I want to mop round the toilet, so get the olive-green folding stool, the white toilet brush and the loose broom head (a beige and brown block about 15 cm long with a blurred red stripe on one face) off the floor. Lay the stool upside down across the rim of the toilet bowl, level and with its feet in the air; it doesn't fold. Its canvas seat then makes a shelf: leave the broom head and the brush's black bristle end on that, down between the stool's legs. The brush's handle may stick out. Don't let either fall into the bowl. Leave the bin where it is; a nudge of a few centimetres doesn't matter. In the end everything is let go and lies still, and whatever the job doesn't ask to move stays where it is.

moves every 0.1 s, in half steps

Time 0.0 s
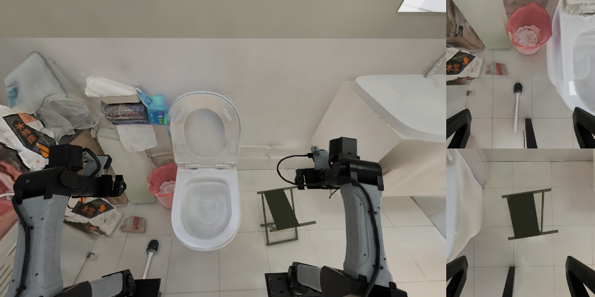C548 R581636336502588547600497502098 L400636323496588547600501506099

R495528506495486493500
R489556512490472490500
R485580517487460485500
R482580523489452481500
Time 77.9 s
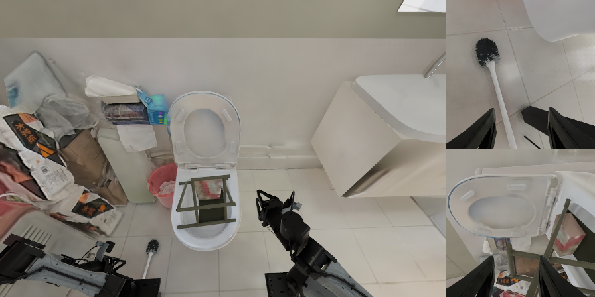C548 R535650327462523590502597475045 L381746285555575538584450477051

L514540437494492499500
L519542443496496501500
L519548443497496502500
L523560435496492501500
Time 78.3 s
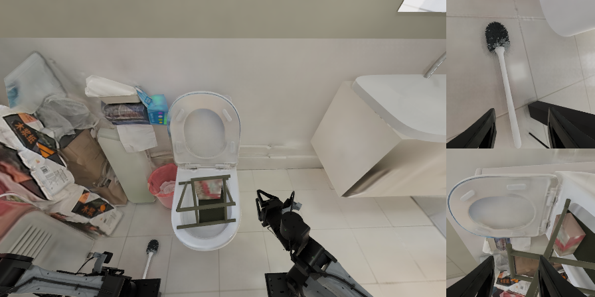C548 R535650327462523590502597475045 L379755276549577542587453484051

L524544447494492499500
L520546452496494501500
L519552453497494502500
L524566447497490502500
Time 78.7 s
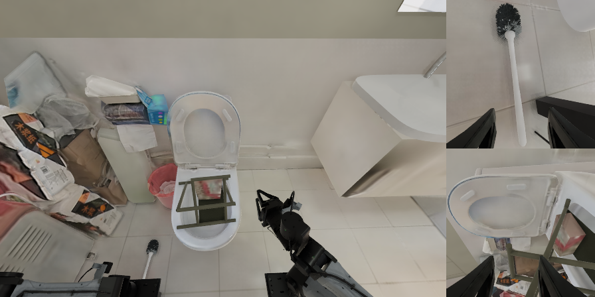C548 R535650327462523590502597475045 L378764269542579545590457491051

L529548458496494498500
L531550467497496499500
L532558473497496499500
L538568474499494498500
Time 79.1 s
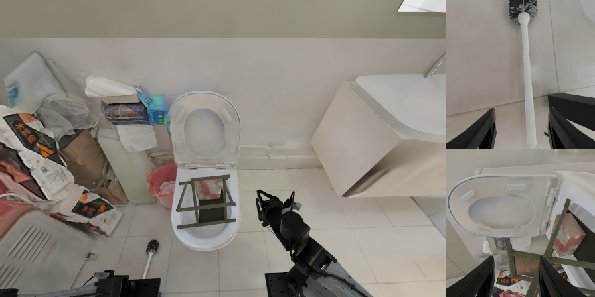C548 R535650327462523590502597475045 L378774263536581547592461497051

L540550477498494494500
L539538493
L536530507
L541528513500502493500
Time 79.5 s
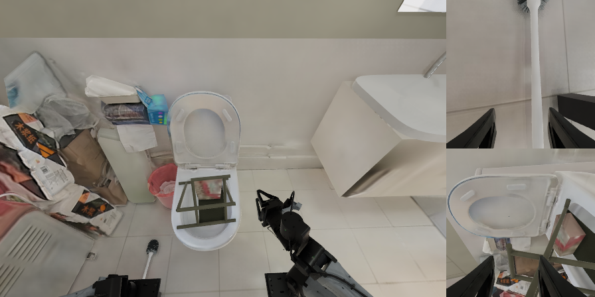C548 R535650327462523590502597475045 L380783261533582547593463500051

L545522515500500490500
L542516515500500490500
L536512514500500490500
L535508515500498490500
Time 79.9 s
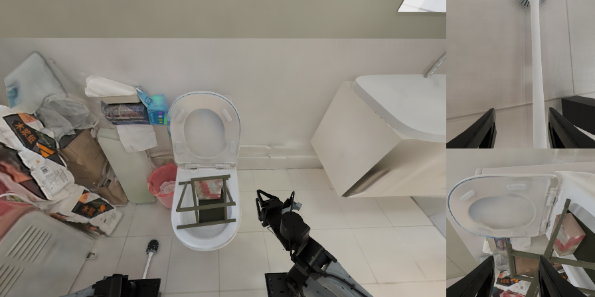C548 R535650327462523590502597475045 L381787262532582546593464499051

L536506517500498490500
L539504517501498487500
L539504517501496487500
L536498514502496489500
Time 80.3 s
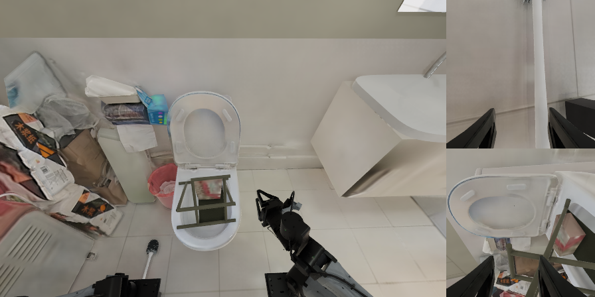C548 R535650327462523590502597475045 L382790263532583545593464499051

L532492512504496488500
L532488512504496488500
L534488511503498486500
L537488511503498486500
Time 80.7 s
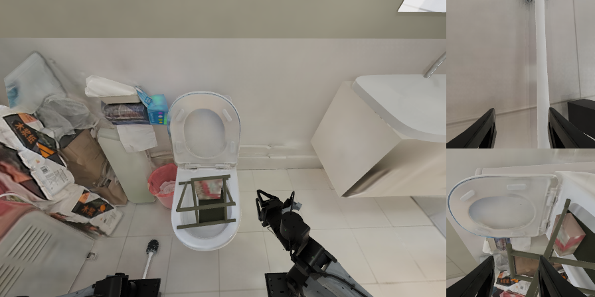C548 R535650327462523590502597475045 L382790263531583546594465499051

L537488511503498486500
L535486512503498486500
L531488510504498488500
L525490507503498491500
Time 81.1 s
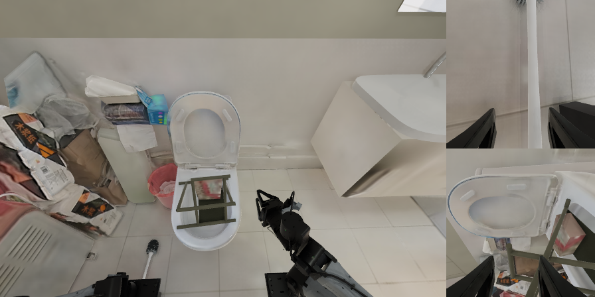C548 R535650327462523590502597475045 L385790264534582547592462500051

L515494504501500494500
L507496503
hold
hold
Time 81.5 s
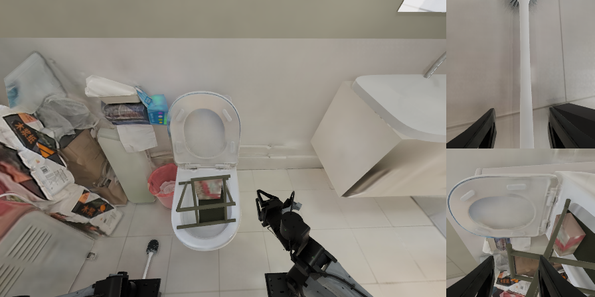C548 R535650327462523590502597475045 L387789265536581547591459500051

L496500498
L496500498
L496500498
L496500498
L496500498
L496500498
L496500498
L496500498
L511518512
L523534526499500498500
L530546533
L520538525
L500536517499496506500
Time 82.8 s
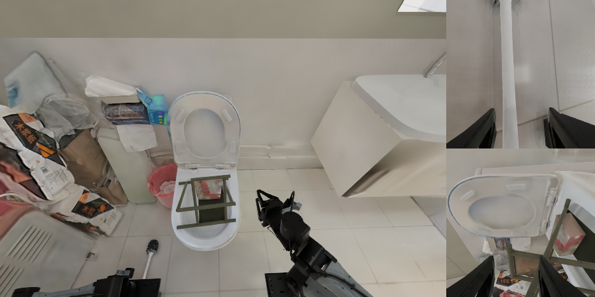C548 R535650327462523590502597475045 L394793269541579546589455498051

L486536515500496510500
L489540515500496510500
L499534516500498507500
L499530513501496504500
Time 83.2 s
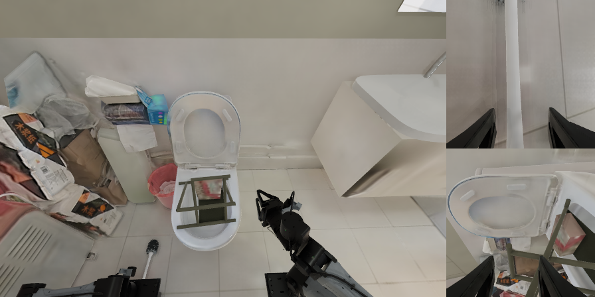C548 R535650327462523590502597475045 L394797271540580546590456498051

L494528512500496507500
L491528511500496507500
L494526512500498507500
L495526511502498506500
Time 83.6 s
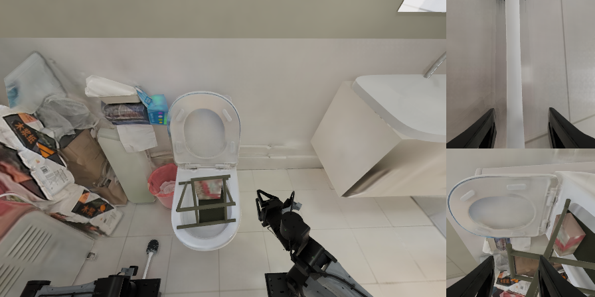C548 R535650327462523590502597475045 L395800272539580546590456499051

L493520507502498506500
L491514504502498506500
L488510504500498507500
L488510504500498507500
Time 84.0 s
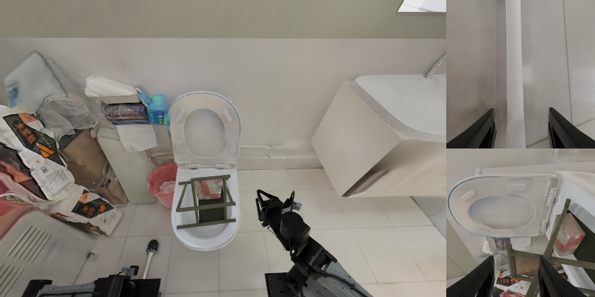C548 R535650327462523590502597475045 L395801272539580546590457499051

L489510502502498506500
L492510503
L494508502
L497506502
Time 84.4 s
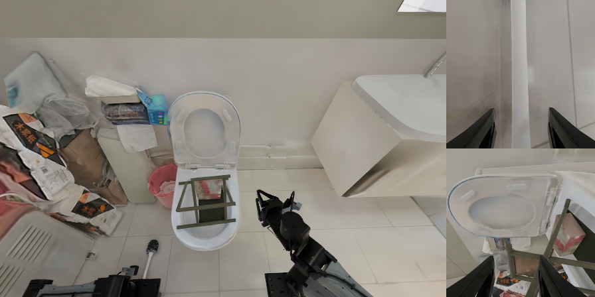C548 R535650327462523590502597475045 L394801273537580546591458500051

L496504501
hold
hold
hold
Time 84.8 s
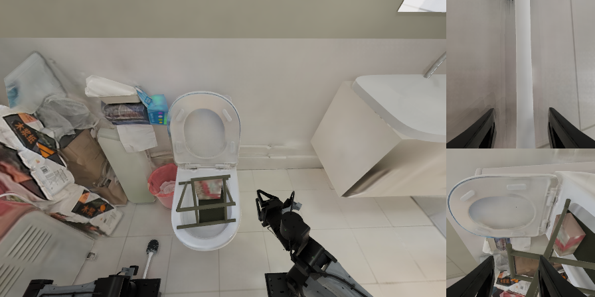C548 R535650327462523590502597475045 L394802273536581547591459500051

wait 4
L503498501499500498494
L503498501499500498494
L502498499500500500488
L502498499500500500488
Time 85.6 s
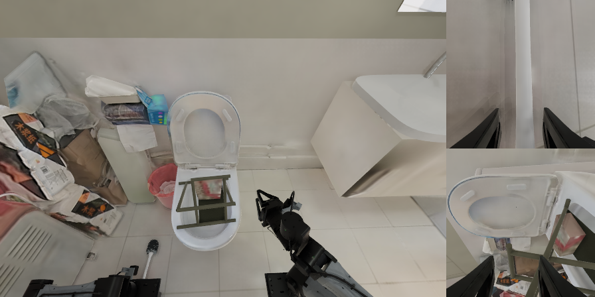C548 R535650327462523590502597475045 L394802273536581547591459500039

L502498499500500500488
L503498501500502500488
L503498501500500500488
L503498501500500500488
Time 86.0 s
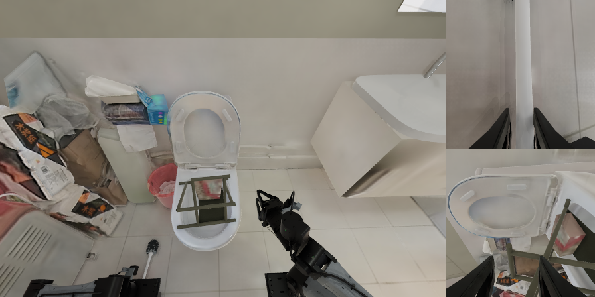C548 R535650327462523590502597475045 L394802273536581547591459500021

L502498499500500500488
L500500500500500500490
L500500500500500500492
L500500500500500500495
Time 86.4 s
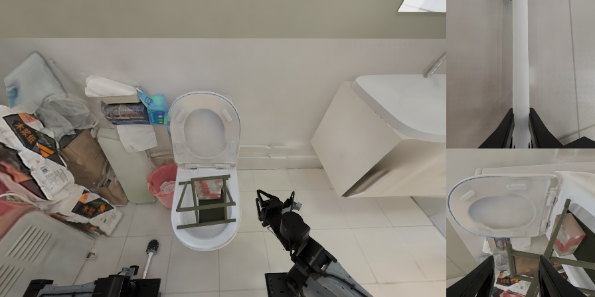C548 R535650327462523590502597475045 L394802273537580547591459500015

L500500500500500500495
L500466500500500500504
L500432500
L491390501501502502500
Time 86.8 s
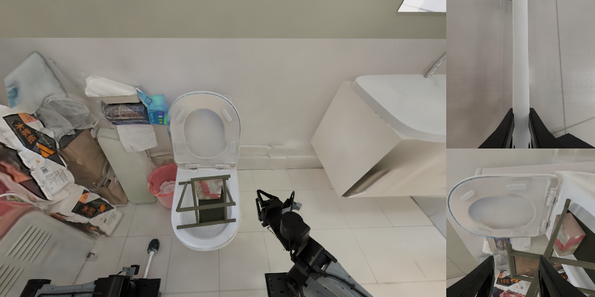C548 R535650327462523590502597475045 L397795273539579547590457500015

L468372503504506509500
L444372510511512519500
L441372517518518522500
L447370529523524523500
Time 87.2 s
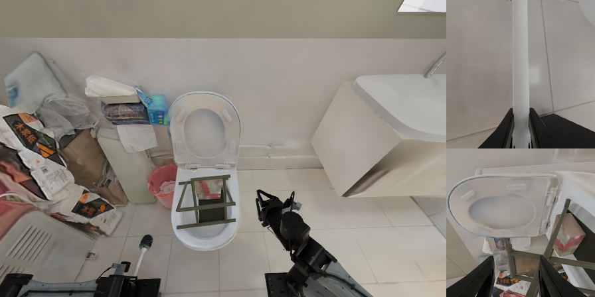C548 R535650327462523590502597475045 L389775274532582547594466494015

L454366539526528521500
L459366550528532522500
L461366556528534522500
L467368562528534522500
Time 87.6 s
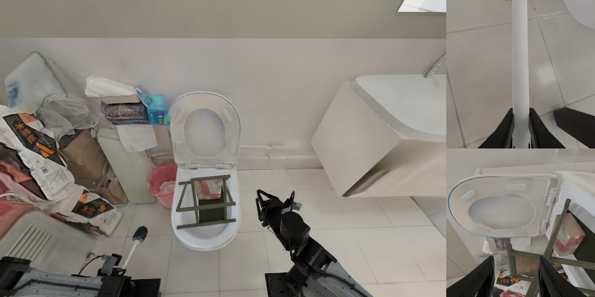C548 R535650327462523590502597475045 L380756280527583549595483475015

L471368564528534522500
L483368563526532523500
L490368560524532525500
L505370553523528526500
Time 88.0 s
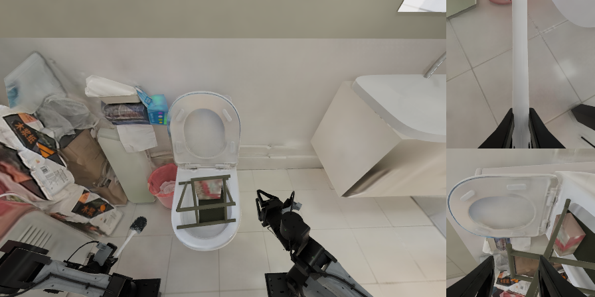C548 R535650327462523590502597475045 L375736289523582552590502457015

L514374549523524526500
L522382543523520526500
L530388540523520526500
L538394537523520526500
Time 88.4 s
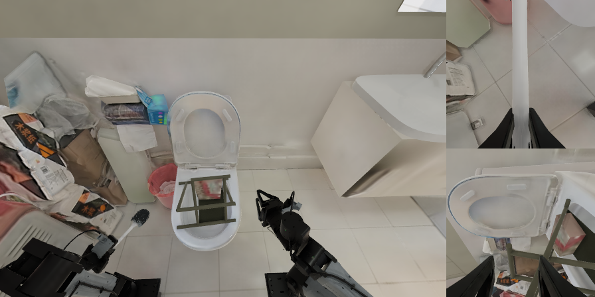C548 R535650327462523590502597475045 L378719295515581556582522448015

L542398536523520526500
L551400538524524527500
L558404538524526527500
L566412542523530526500
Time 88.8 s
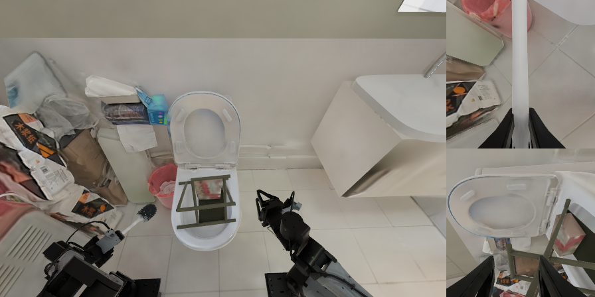C548 R535650327462523590502597475045 L385704300508578562568542439015

L571420543520532522500
L549446532515520511500
L521468517509506503500
L500484507506496498500
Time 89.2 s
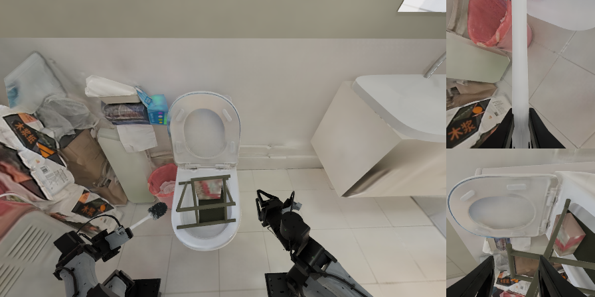C548 R535650327462523590502597475045 L394697304511575565556549434015

L494484509506496501500
L492486510506498501500
L491484511507498503500
L491484511507498503500
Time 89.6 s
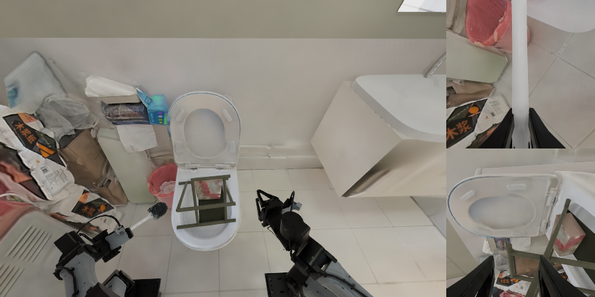C548 R535650327462523590502597475045 L394698303512575565558548434015

L491484511508500504500
L491484511508500504500
L492484510506500505500
L494486509505500504500
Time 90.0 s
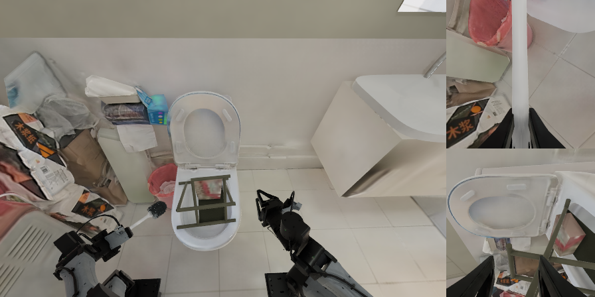C548 R535650327462523590502597475045 L393697304510574566558549435015

L495488506
L495494503
hold
hold
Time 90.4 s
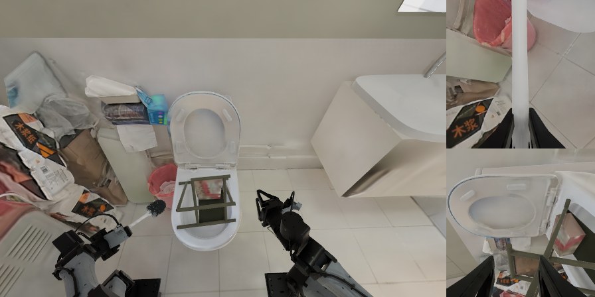C548 R535650327462523590502597475045 L393696305509574567558551436015

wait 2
L526494513501514509500
L553484527504526517500
L569484540505536518500
L566494542503532515500
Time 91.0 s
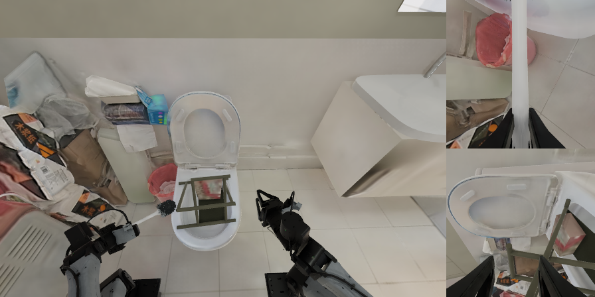C548 R535650327462523590502597475045 L403691311518571569541558430015

L537508528498516511500
L530518533496512508500
L530526543495512506500
L527526542496512505500
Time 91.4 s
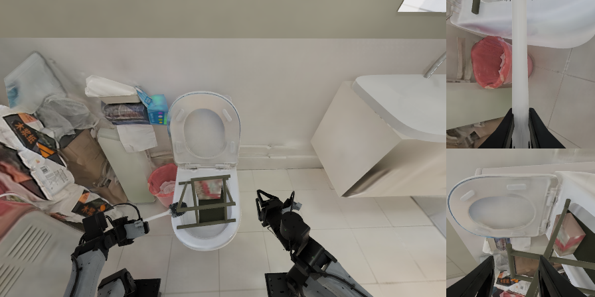C548 R535650327462523590502597475045 L412693316528572563529557423015

L532522543499512506500
L536510548503510508500
L535502547507508510500
L539502549506508508500
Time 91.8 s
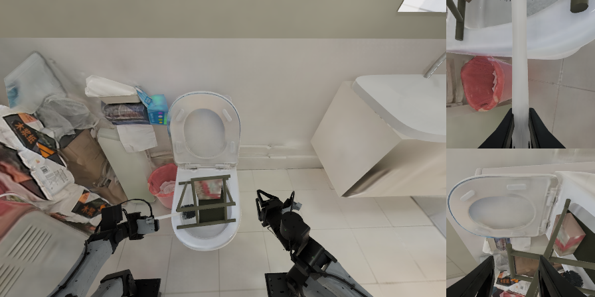C548 R535650327462523590502597475045 L422697321536573557519554418015

L540498555507506507500
L532496550507504507500
L541494549507502507500
L543492545507500507500
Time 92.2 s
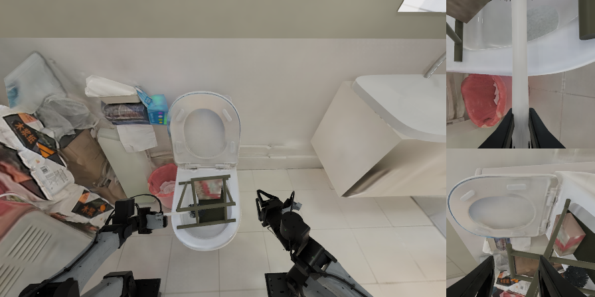C548 R535650327462523590502597475045 L431698327540574554512554417015

L544494543507500507500
L535496537506494505500
L526498531508492504500
L519498528508490504500
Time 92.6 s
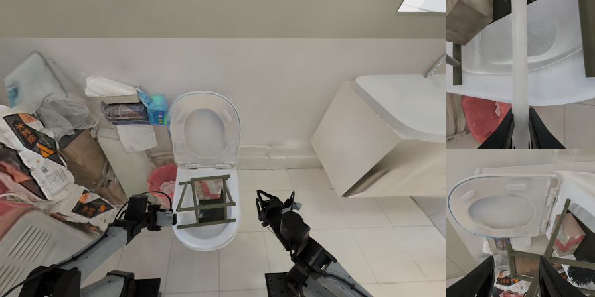C548 R535650327462523590502597475045 L439698329542574552508554416015

L512496528509490506500
L505496528509488506500
L501496526509488506500
L500500524509488506500
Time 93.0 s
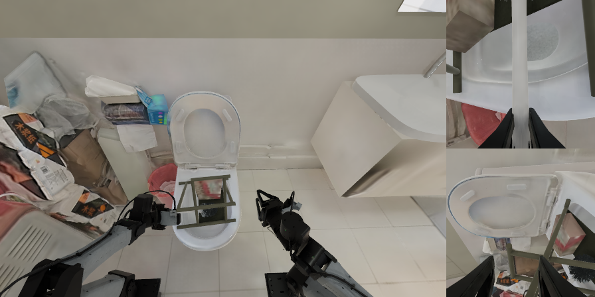C548 R535650327462523590502597475045 L443699330542574553508555417015

L500502522507490507500
L500506522507490507500
L499508520507490507500
L493506517506490508500
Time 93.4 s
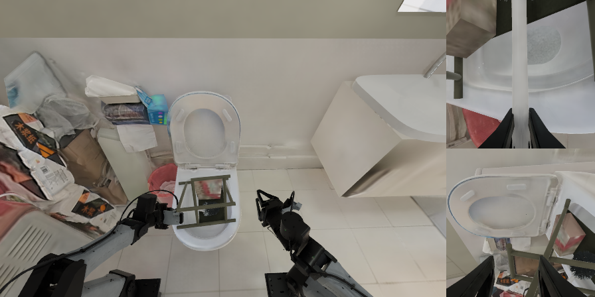C548 R535650327462523590502597475045 L445699332543573553509555417015

L487506514506490508500
L485506513506490508500
L485504513506490508500
L484506511506490508500
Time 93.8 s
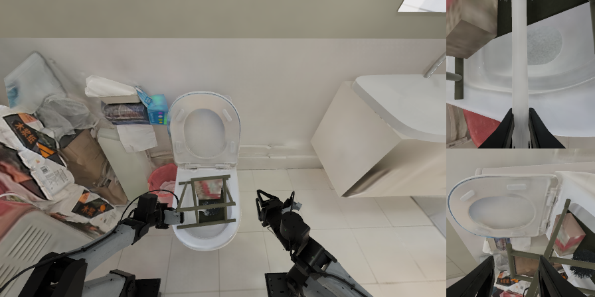C548 R535650327462523590502597475045 L446699332542573554509556418015

L484506511503492508500
L484506509503492508500
L488508504502494506500
L488506501501496504500
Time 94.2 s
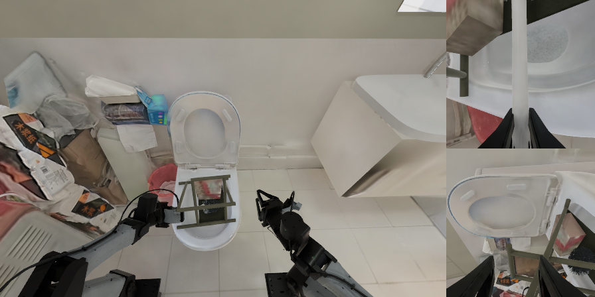C548 R535650327462523590502597475045 L445698334540572557510558419015

L491508497
L494510495
L497510492
L499510491
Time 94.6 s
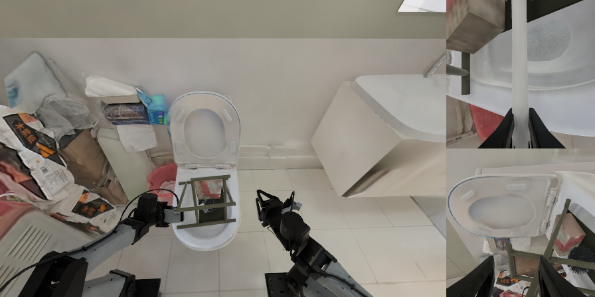C548 R535650327462523590502597475045 L444698334539572558510559420015

L499508491
L499508491
L500508493
L500506493
L498506494
L498506494
L498506494
L498506494
L498506494
L498506494
L499506496
L499504496
L499504496
L498504497
L498504497
hold
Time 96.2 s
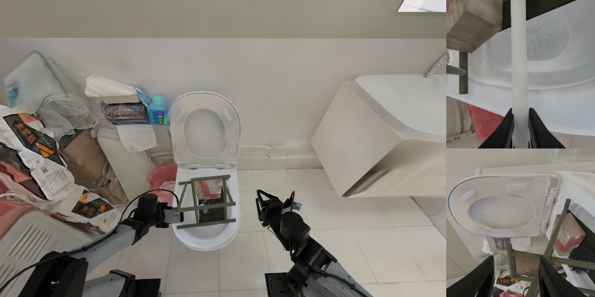C548 R535650327462523590502597475045 L444699333539572557510558419015

L499502498498500501536
L499502498498500501536
L503492508503500498522
L508480519509500496500
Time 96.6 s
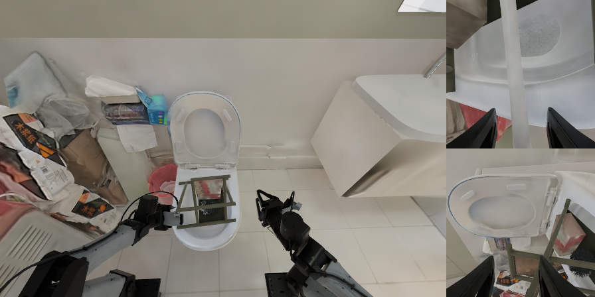C548 R535650327462523590502597475045 L443702331537576554509555417049

L507480517509498496500
L507480517509498496500
L496470508509500496500
L486460497507498495500
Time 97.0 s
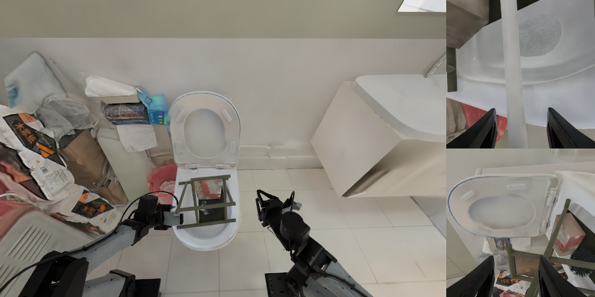C548 R535650327462523590502597475045 L442701331537575555509556418049

L469444480507500495500
L461436464
L455436449
L455438439496508498500
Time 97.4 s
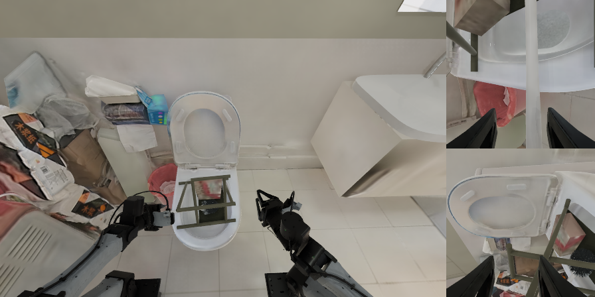C548 R535650327462523590502597475045 L434691328535572560513560421049

L476460451493510497500
L498480465493510497500
L513498476492512496500
L511498485495508496500
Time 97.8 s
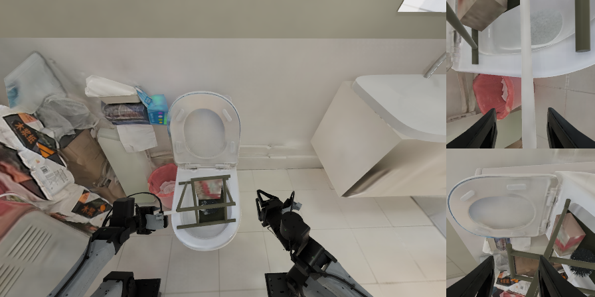C548 R535650327462523590502597475045 L431688323536573558512558419049

L512492492498508497500
L509490496501506497500
L507488500
L506488501
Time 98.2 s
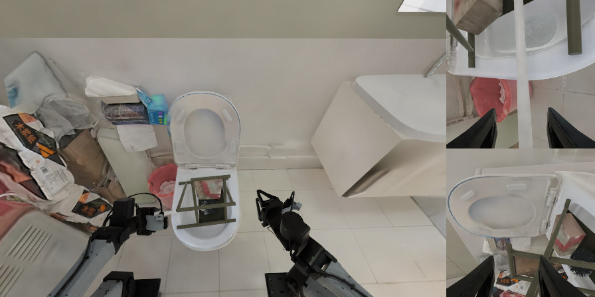C548 R535650327462523590502597475045 L432688322538574556510557418049

L504492502
L501494502
L499496503
hold
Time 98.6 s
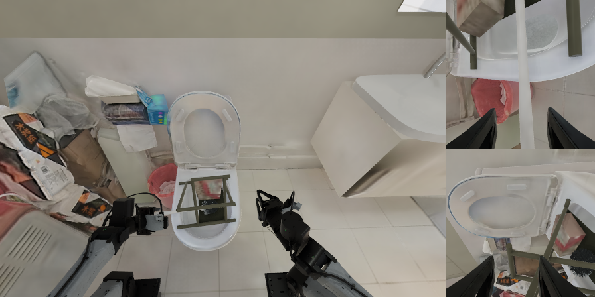C548 R535650327462523590502597475045 L432687323539573556510557419050

hold
hold
hold
hold
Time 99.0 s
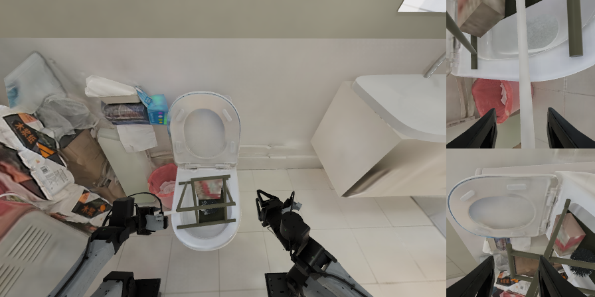C548 R535650327462523590502597475045 L432687323539573556510557419050

hold
hold
hold
hold
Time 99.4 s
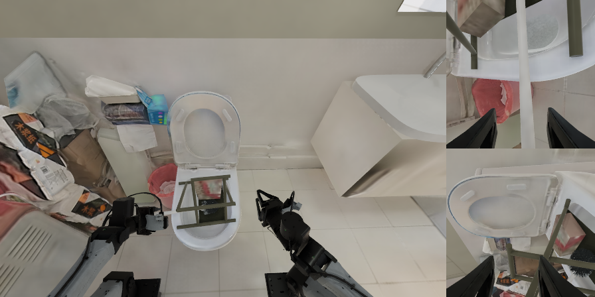C548 R535650327462523590502597475045 L432687323539573556510557419050

hold
hold
hold
